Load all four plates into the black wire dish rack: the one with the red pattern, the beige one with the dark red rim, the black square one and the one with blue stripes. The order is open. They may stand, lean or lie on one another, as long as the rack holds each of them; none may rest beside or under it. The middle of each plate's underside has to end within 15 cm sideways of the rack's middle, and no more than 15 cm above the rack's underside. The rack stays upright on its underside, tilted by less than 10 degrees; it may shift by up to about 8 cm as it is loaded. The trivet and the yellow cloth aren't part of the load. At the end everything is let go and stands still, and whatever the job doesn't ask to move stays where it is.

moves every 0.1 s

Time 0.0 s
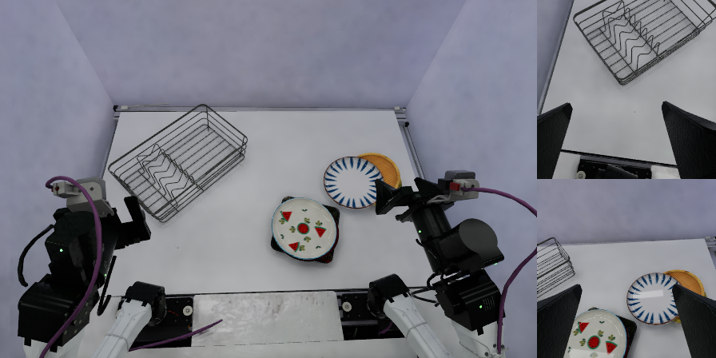C559 R574641338485497599597519515092 L423657322483542589598500519092

L508501507501501495460
L516502515502503491460
L530507526501505484464
L541509537501507479490
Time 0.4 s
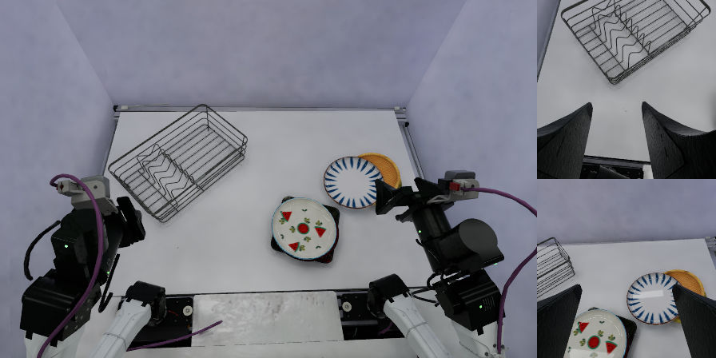C559 R574641338485497599597519515092 L428660325490544589599493515047

L554514543499509473494
L561516545498509470500
L569518539497510467500
L573517534496511466500
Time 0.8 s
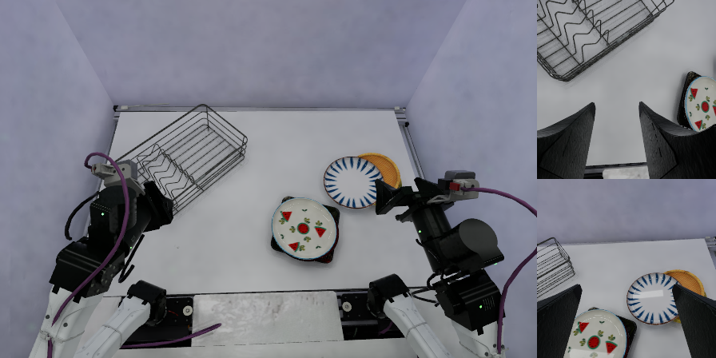C559 R574641338485497599597519515092 L444669336509552585595470508044

L575518526494510465500
L575519521492509465500
L576521512490509466500
L576523506488508467500
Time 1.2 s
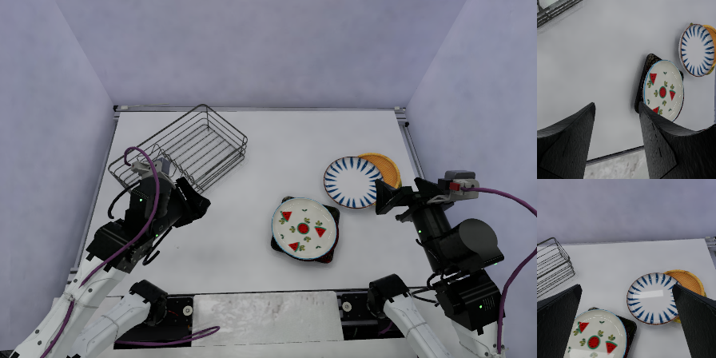C559 R574641338485497599597519515092 L465681341533558575584446505044

L574523497485508467500
L572523491483507468500
L568524483481506469500
L566524476479506470500
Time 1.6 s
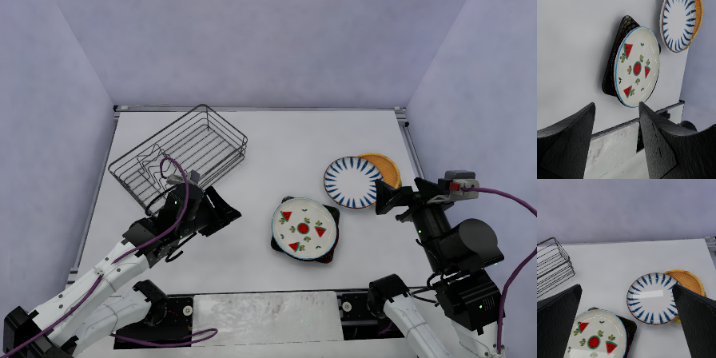C559 R574641338485497599597519515092 L484694336552562559570430513044

L561525472479506473500
L557525470479506475500
L550524483485504480500
L545525496491503485500
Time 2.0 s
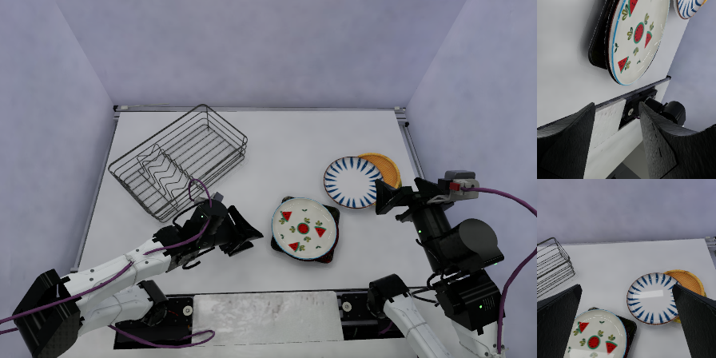C559 R574641338485497599597519515092 L498708327564565540560425527044

L535520505496501490500
L527514507499501493500
L519500504501501493500
L513492503502501493500
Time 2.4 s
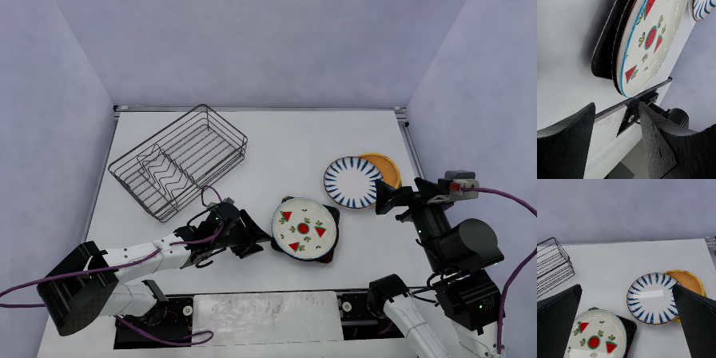C559 R574641338485497599597519515092 L504716329566566537558425531044

L509490501502501494500
L507492500502501496500
L505494499502501497500
L505495499501501497500
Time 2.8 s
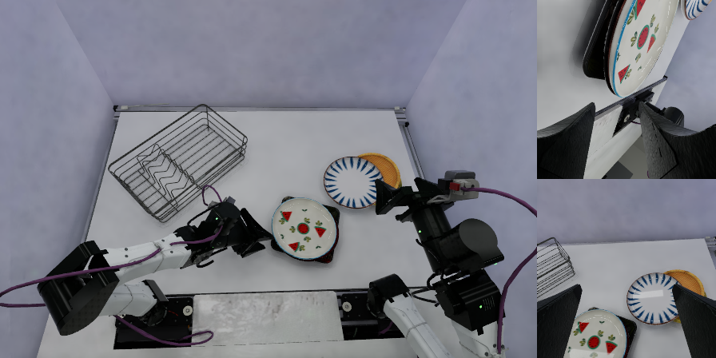C559 R574641338485497599597519515092 L505715329567564538556423530044

L504496499
L502497499
L501499498
hold
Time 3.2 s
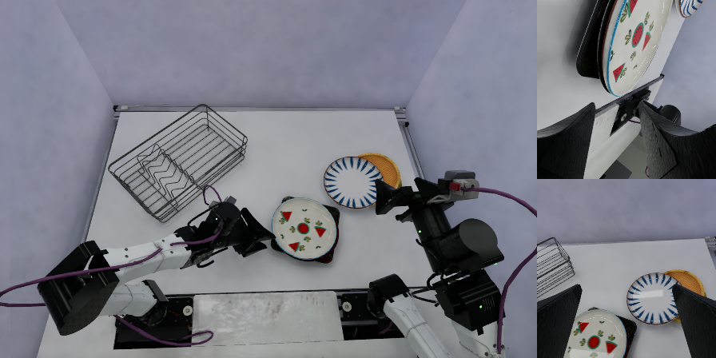C559 R574641338485497599597519515092 L506714329569562538555422529044

hold
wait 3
L505499504502499499500
L510498508503498497500
L516502509503498497500
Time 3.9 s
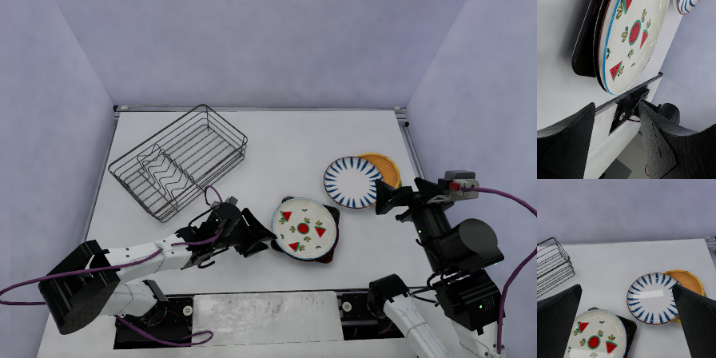C559 R574641338485497599597519515092 L508713329570560538554420528044

L518507510502498498500
L519510511
L520508513503498499500
L516509511502498500500
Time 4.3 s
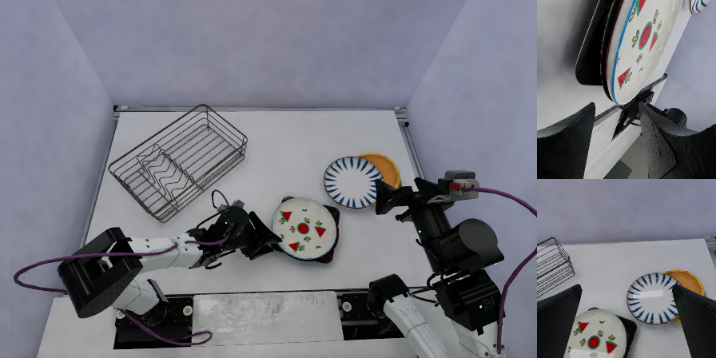C559 R574641338485497599597519515092 L512720329569563536555422529044

L513511509501499501500
L510504509
L508498510503498499500
L508493510503498498500
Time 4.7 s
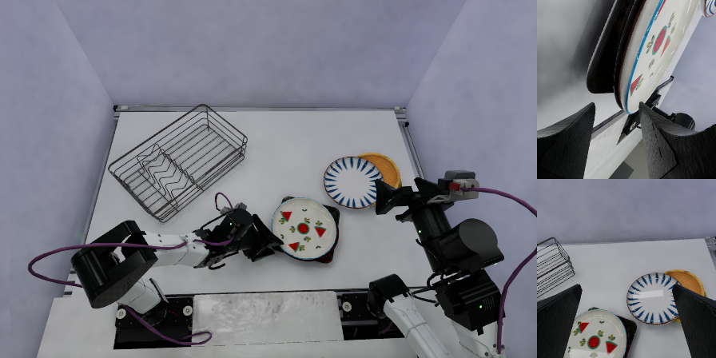C559 R574641338485497599597519515092 L513724329569564534557423530044

L508491510504498498500
L507493509503498499500
L506494509503498499500
L510496512503498498500
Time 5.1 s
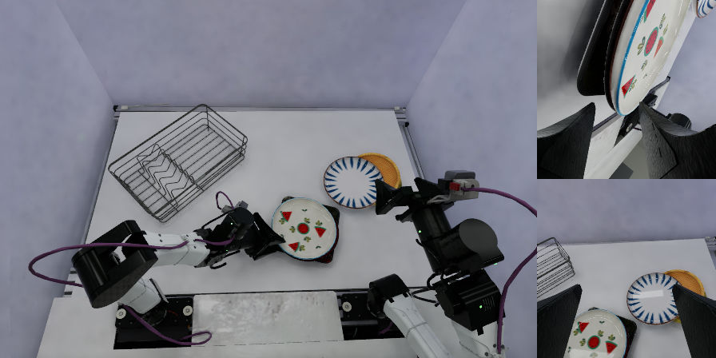C559 R574641338485497599597519515092 L514722330569562536555422529044

L513499513504498497500
L515504512503499497500
L516507511502499497500
L513511508501500499500
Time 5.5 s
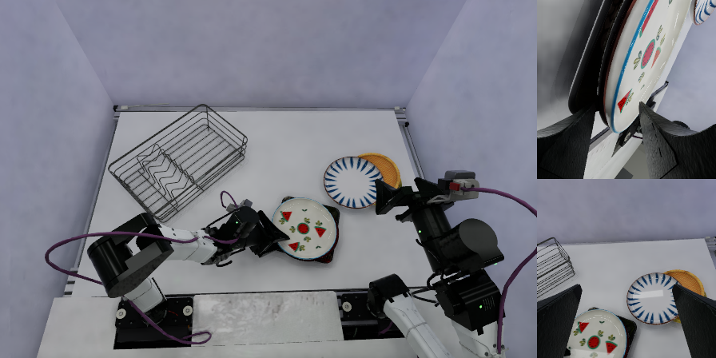C559 R574641338485497599597519515092 L518725333569561538554421529044

L509516505499500501500
L505512502499500501483
L501509500499500501483
L499505498499500501488
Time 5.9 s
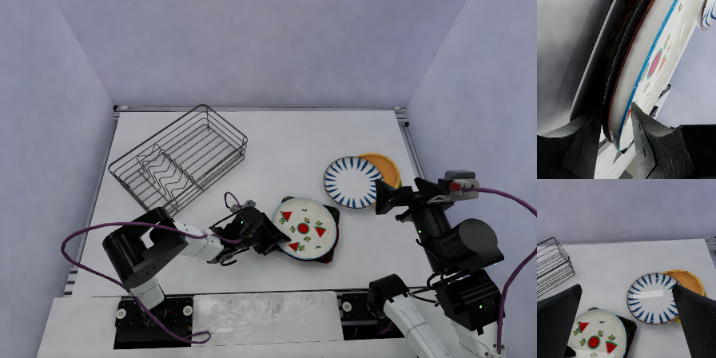C559 R574641338485497599597519515092 L520728334569562537555421529028

hold
L499501499500500501472
L499502499500500501472
L499502499500500501474
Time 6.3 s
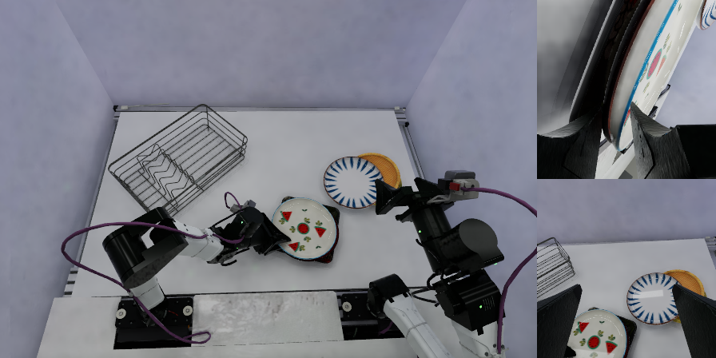C559 R574641338485497599597519515092 L520728334569562538555421529026

L499501500500500501474
L499501500500500501474
hold
L499492500501500500490
L499483500501500499490
L496466502502500497490
L494450505503501495490
L491437511504501492490
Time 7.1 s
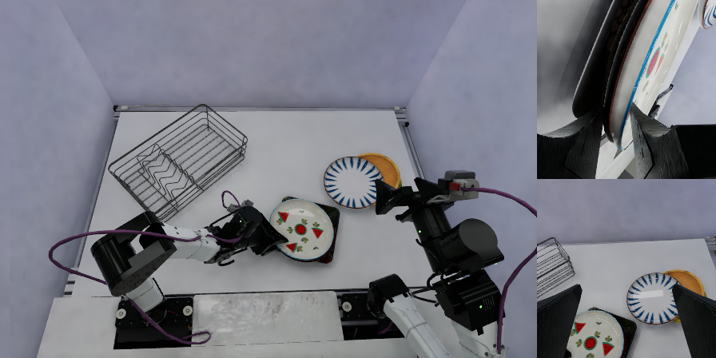C559 R574641338485497599597519515092 L517725333566565537558424530025

L492426517506501489490
L495427522507501487476
L499430522508501486477
L510434519510503483477
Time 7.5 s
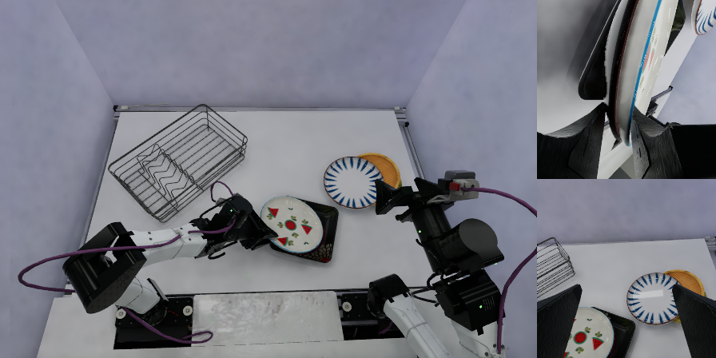C559 R574641338485497599597519515092 L509719334562569536560428534023

L517437516511503482477
L521439516512503481490
L522440517512503481490
L522440517512503480490
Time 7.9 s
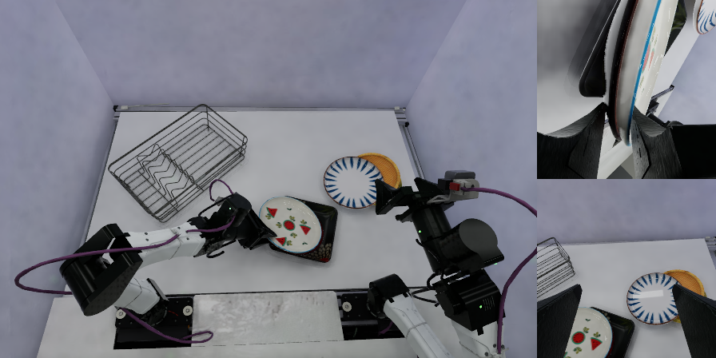C559 R574641338485497599597519515092 L508719334562570535561429535023

L522440517512503480490
L522441517512502480490
L522446515512502482490
L519458512511502485490
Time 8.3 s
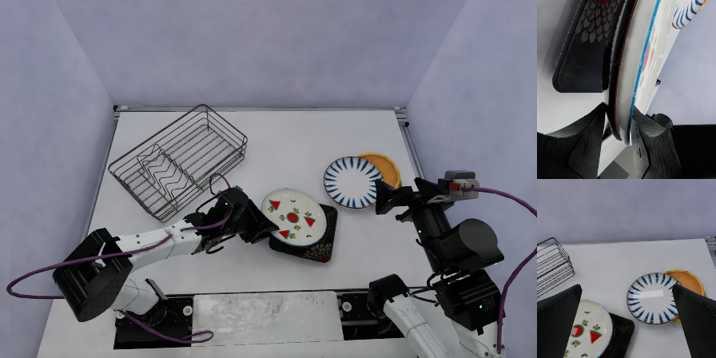C559 R574641338485497599597519515092 L510711336567564537556423532023

L515473509508502489490
L510486507506501493490
L506493506504500495490
L505494506504499496490
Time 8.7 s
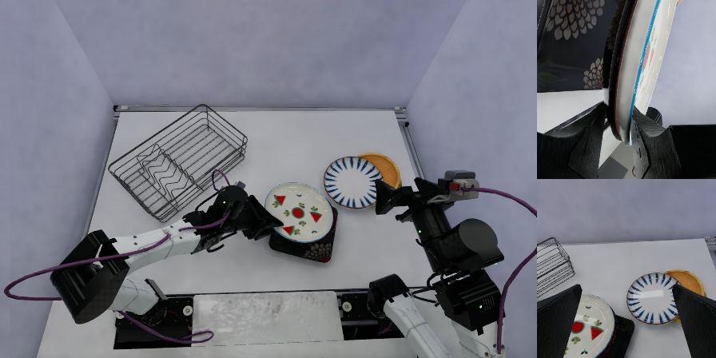C559 R574641338485497599597519515092 L513705337573557538551418526023

L504496506503499497490
L502498505502499498490
L501501503
L501501503
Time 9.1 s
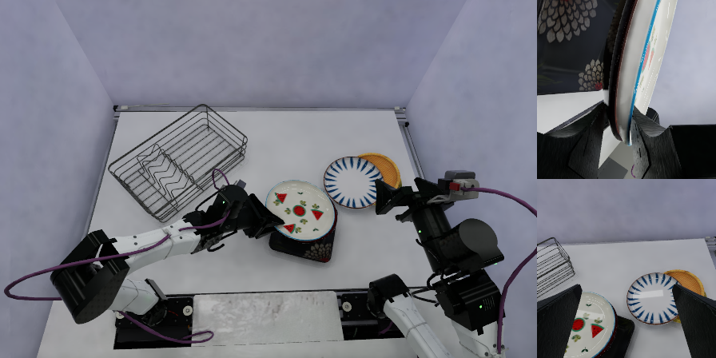C559 R574641338485497599597519515092 L514704338573556539549417525023

L501501503
L501500503
L501499503
L501497503
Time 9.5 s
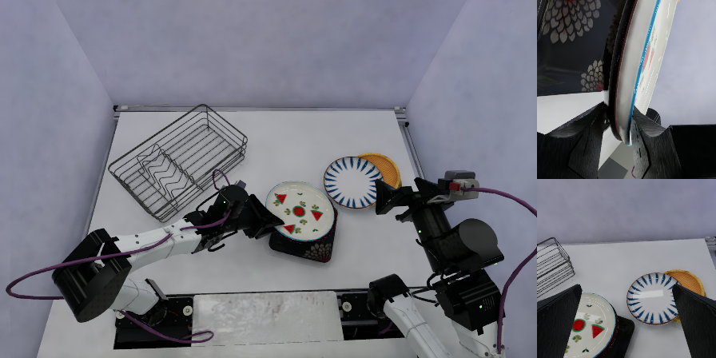C559 R574641338485497599597519515092 L514705338573556539550417526023

L501496502
L502497502
L502497502
L502497502
L495494502501498500490
L489491503499497501490
L479479508499495500490
L470466511500493500490
L460457520502491498490
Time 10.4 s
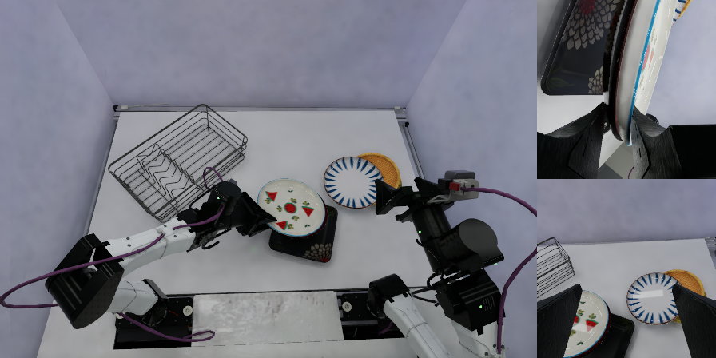C559 R574641338485497599597519515092 L508705340569560541551420531023

L455452526503491496490
L451458532504491496490
L448466533503492498490
L447476531502493499490
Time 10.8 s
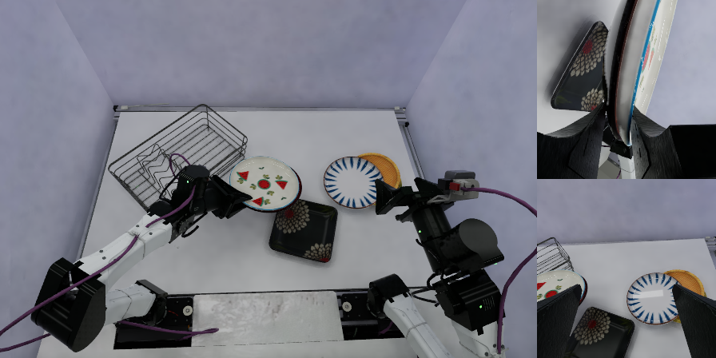C559 R574641338485497599597519515092 L488696354560557555541418540023

L448481528501494500490
L449482527501494500490
L451481527501495500490
L451481530501495500490
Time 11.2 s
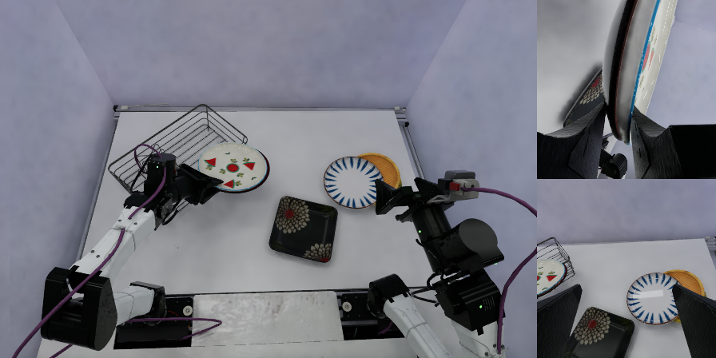C559 R574641338485497599597519515092 L468694366549559564535419547023

L451484532500495500490
L450489531499494501490
L449493530498493501490
L452501531494493502490
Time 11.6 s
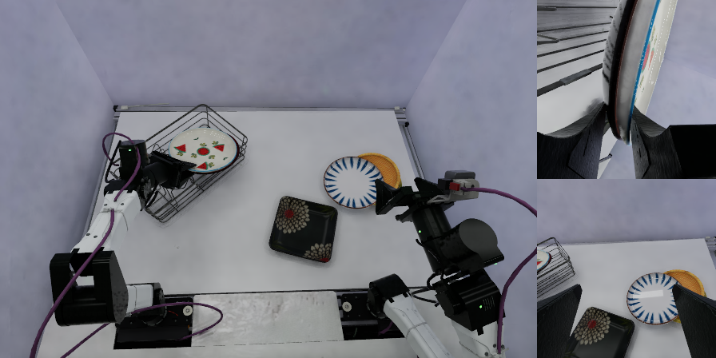C559 R574641338485497599597519515092 L447694378535561571529421554023

L454508534491493503490
L475522533486496505490
L492534530481499507490
L508536523482502507490
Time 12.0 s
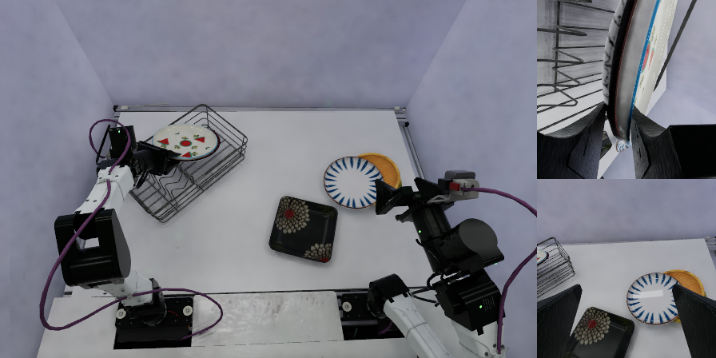C559 R574641338485497599597519515092 L435700390525569568526427564023

L518534518484505505490
L522524511490507502490
L520514508495507500490
L515506506498505499490
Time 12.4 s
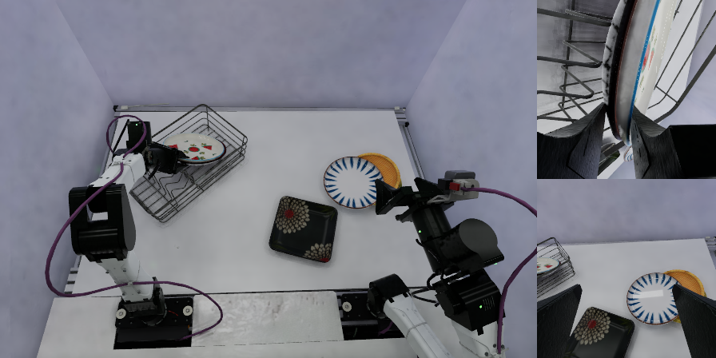C559 R574641338485497599597519515092 L439713396524578558530438572023

L512502506500505500490
L512502504499505500490
L513503501498505499490
L512503498497504499490
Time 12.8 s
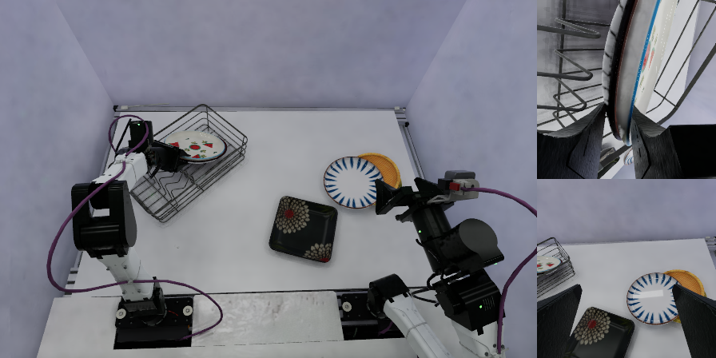C559 R574641338485497599597519515092 L439714399524577559531436571023

L512502495496504499490
L511502494496504499490
L511501494496504499490
L511501494496504499490
L511502494495504499490
L510501493496504499490
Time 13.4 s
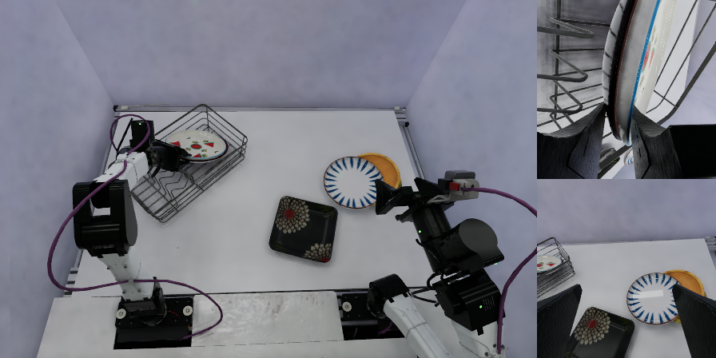C559 R574641338485497599597519515092 L440714399524577559532436570023

L508502493496503499490
L505502492496502499490
L502502492496502499490
L502503493497501499490
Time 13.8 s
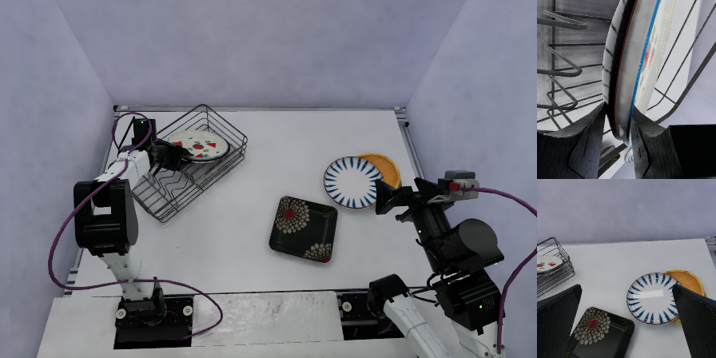C559 R574641338485497599597519515092 L441713399525578558532437571023

L502503493497501499490
L502503494
L501503494
L501503494
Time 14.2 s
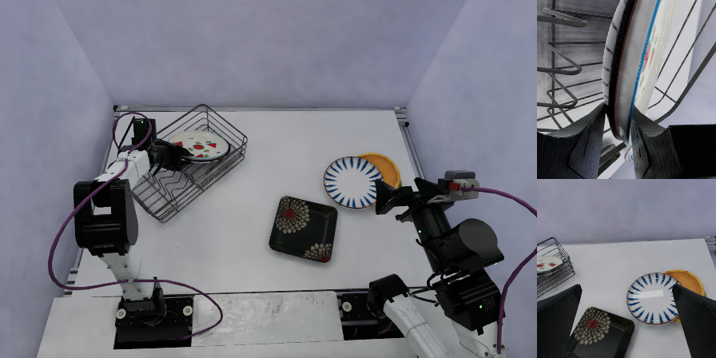C559 R574641338485497599597519515092 L442713399526578557532437571023

L501503495
L500503496
L499503496
L499503497
L499503497
L499503497
L499503497
L499503497
L499503497
L499503497
L499503497
L499503497
L500500499499500501522
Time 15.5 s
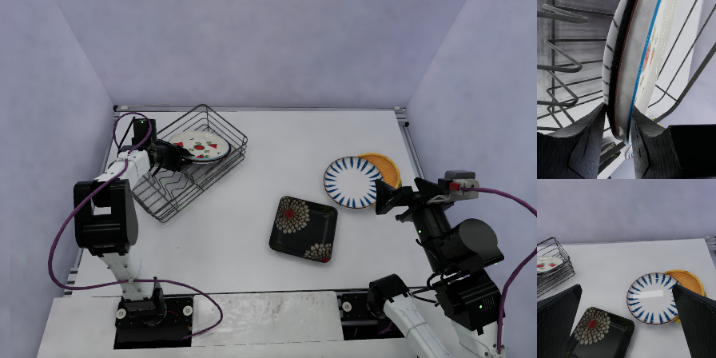C559 R574641338485497599597519515092 L442713398527578557532437571023

L501497500499500501522
L501497501499500501521
L499495505
L495489500500499502500
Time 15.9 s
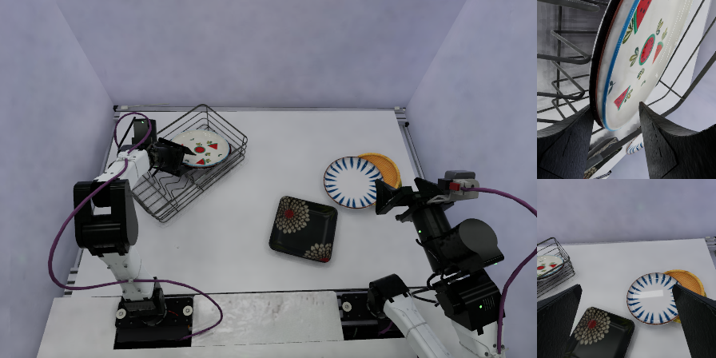C559 R574641338485497599597519515092 L443714396528580553533440573044

L493485491497499504500
L491474483495500505500
L489465478494500506500
L499463481497503505500
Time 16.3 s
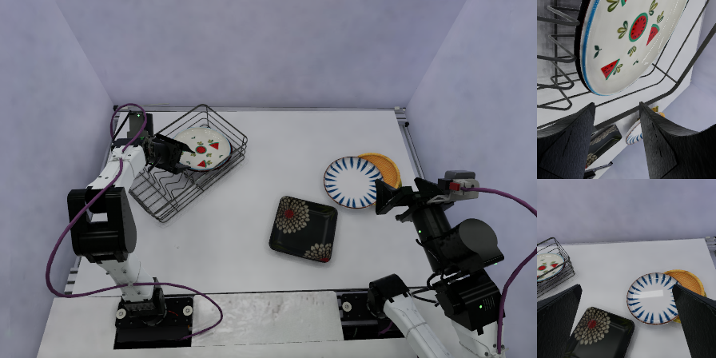C559 R574641338485497599597519515092 L444706393529581551535441573044

L510468481499506504500
L530483481500511502500
L548492483501515500500
L563502486502519499500
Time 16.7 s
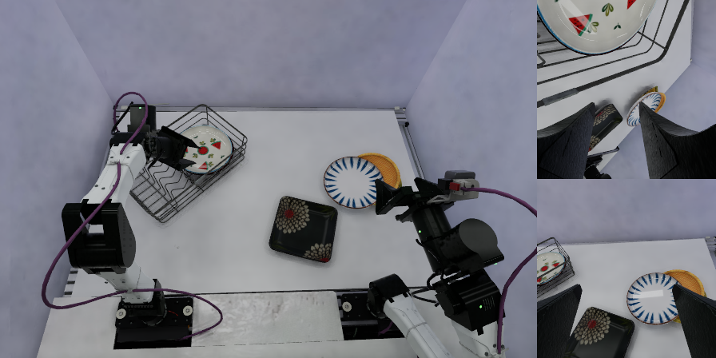C559 R574641338485497599597519515092 L454693388537578551543437565044

L568509488503520498500
L566516491504519497500
L565522493505518497500
L565530494504518497500
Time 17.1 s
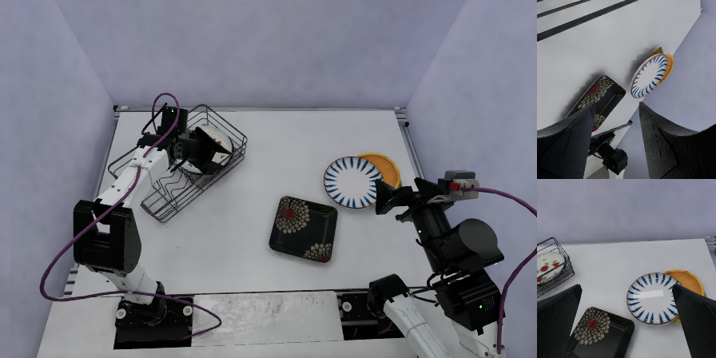C559 R574641338485497599597519515092 L477691383553572545552431549044

L566534495504518497500
L567538496503518498500
L567539496503518498500
L567538496504517498500
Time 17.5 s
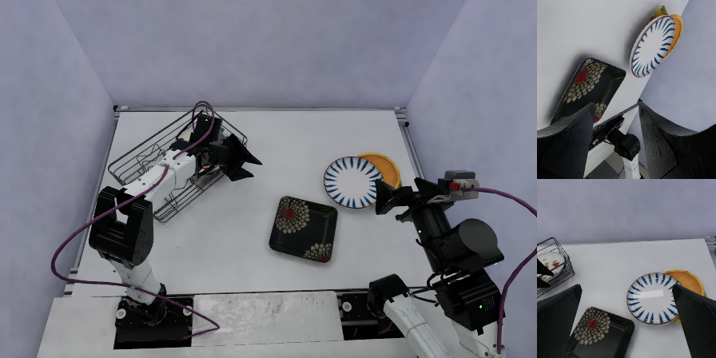C559 R574641338485497599597519515092 L498697378566568533558426535044

L568534498505517497500
L569530503506515497500
L570527506507514496500
L568532507506511497500
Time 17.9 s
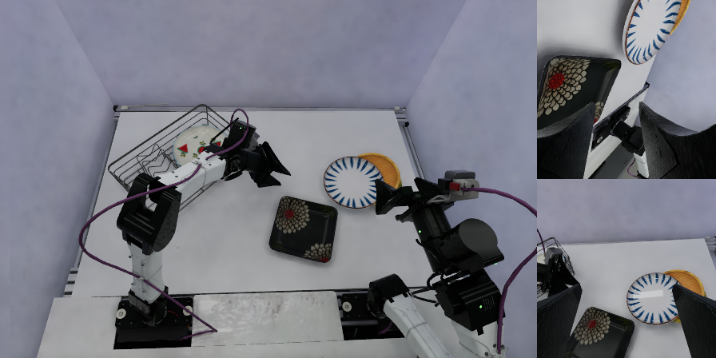C559 R574641338485497599597519515092 L520704375574563522560423521044

L566538506505509498500
L558540507503506499500
L552539508502503500500
L538534509501501500500
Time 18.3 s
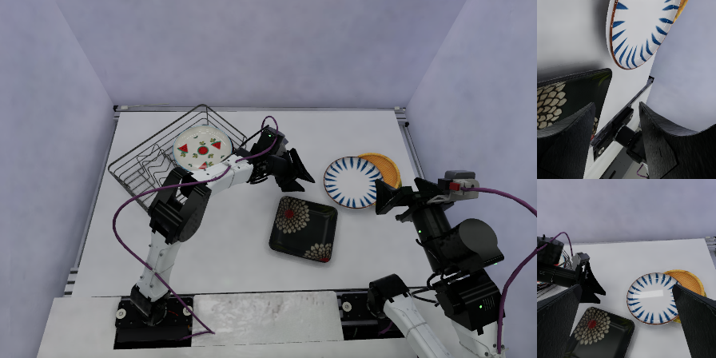C559 R574641338485497599597519515092 L538711374578560514559420512044

L529529509
L516524509501497502500
L508520509501496502500
L504519510501496502500
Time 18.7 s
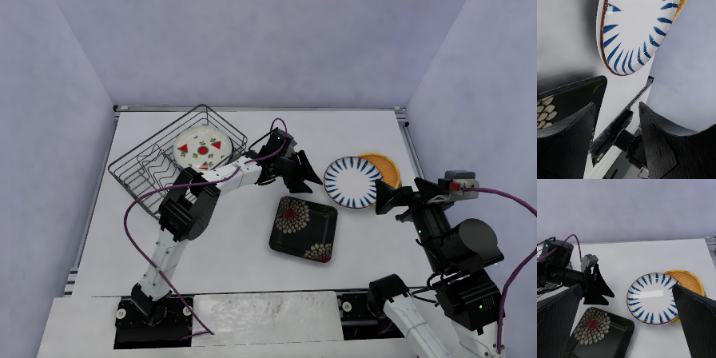C559 R574641338485497599597519515092 L543713374579559513558419511044

L503520510501496503500
L502520509501496503500
L502521509500496503500
L501521508500496503500
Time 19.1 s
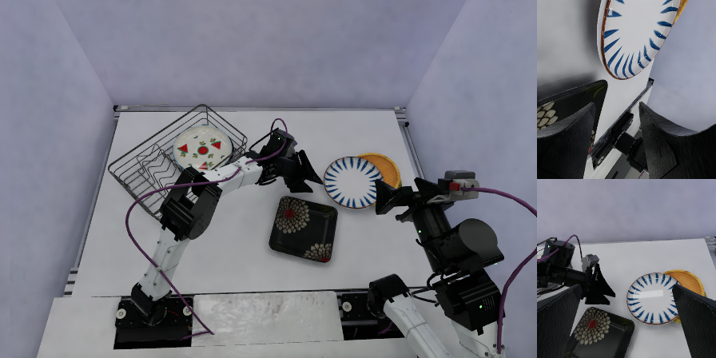C559 R574641338485497599597519515092 L544714375579559514558419511044

L500516506500496503500
L500506504501497502500
L501498502
L501496501
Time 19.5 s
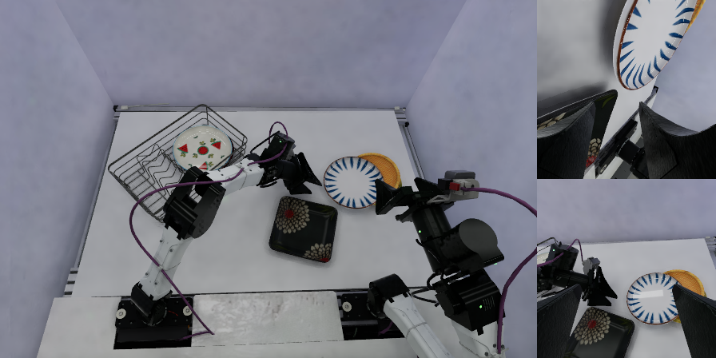C559 R574641338485497599597519515092 L544719376577562516560421513044

L501496499
L500496499
L500496499
L500496499
L500496499
L500496499
L500496499
L500496499
L503498501
L506500502500500498500
L510503504
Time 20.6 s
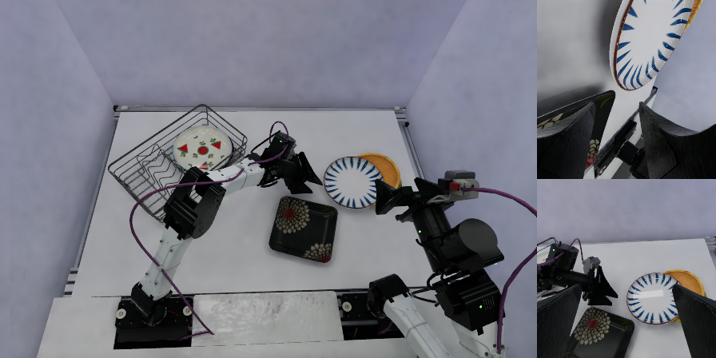C559 R574641338485497599597519515092 L544718376577561517560421513044

L513509504
L515516505
L514525504
L513528503497500502500
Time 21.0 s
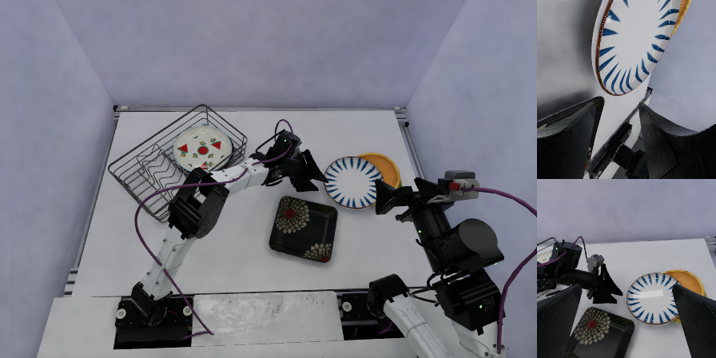C559 R574641338485497599597519515092 L549717378579559517558419511044

L513524503498500502500
L509517504
L504514502
L500515501498499502500
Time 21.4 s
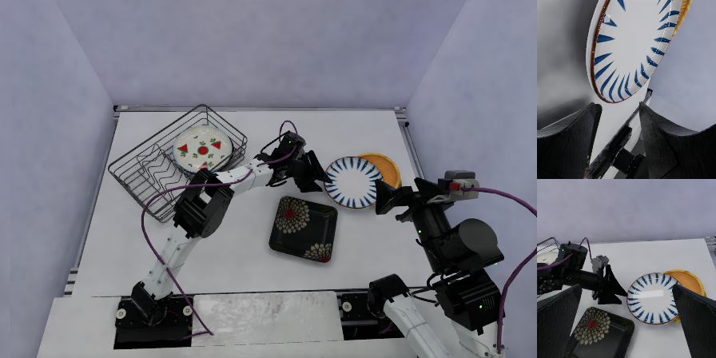C559 R574641338485497599597519515092 L552718378580558517557418510044

L498517501497499503500
L498517502497499503500
L498518501497499503500
L502523502497499503500
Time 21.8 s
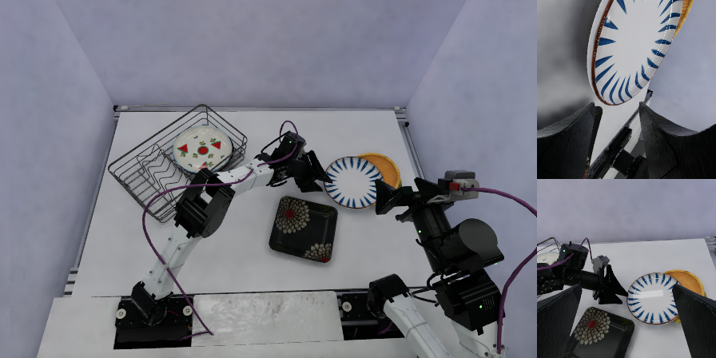C559 R574641338485497599597519515092 L553720379579558517557419511044

L505525503497498503500
L512522504
L516517503
L516514501500501500500
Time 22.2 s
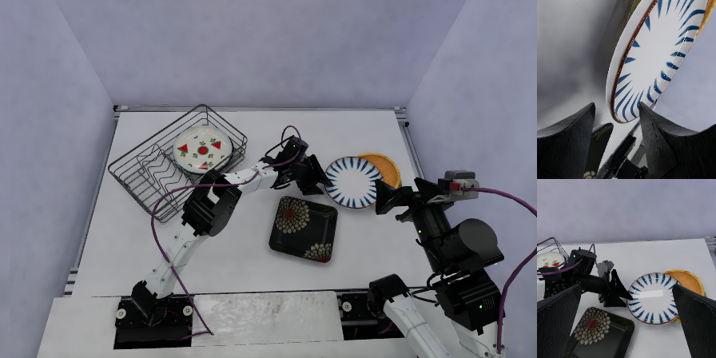C559 R574641338485497599597519515092 L556727380578560517559420513044

L513515500
L506512499500501500478
L502508500500500500478
L500501501501500500484
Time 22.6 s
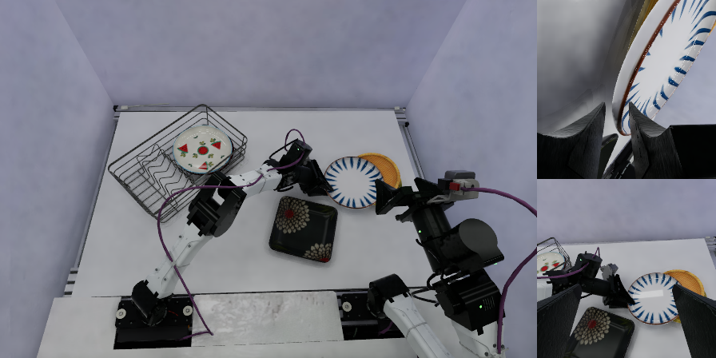C559 R574641338485497599597519515092 L558731380578561516560421513023

L500498501
L500497500501500499477
L499497500501500499477
L499497500501500499486
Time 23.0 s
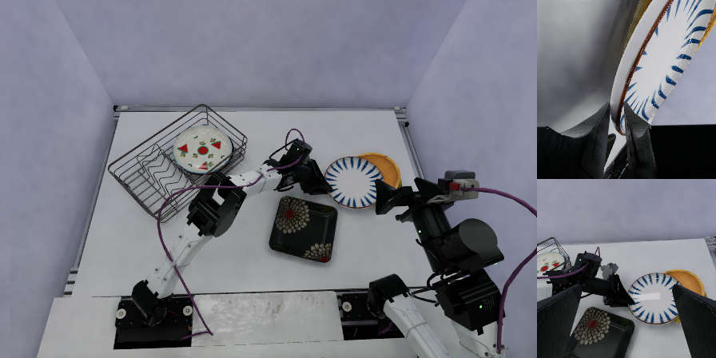C559 R574641338485497599597519515092 L558730380579560516558420512013

L497499499500500500487
L497499499500500500487
L496499499
L496490499
L496482500
L492465500500500502490
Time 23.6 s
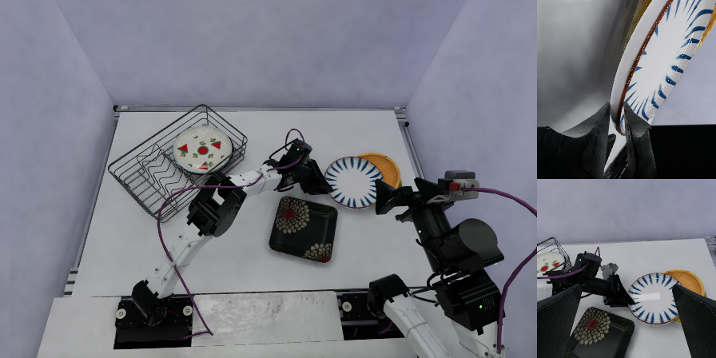C559 R574641338485497599597519515092 L558730380579560516558420512013

L488449501499500503490
L481435502499500505490
L476426504500500506490
L477427505501500504490
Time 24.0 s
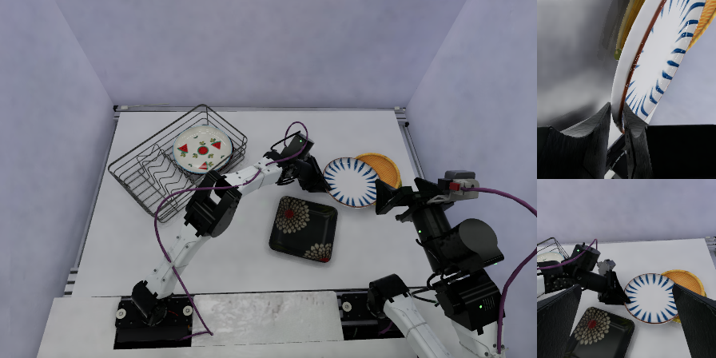C559 R574641338485497599597519515092 L555724378572568512566427516012

L479426509503500501490
L486433510505500497490
L492440509506501494490
L498446507507501492490
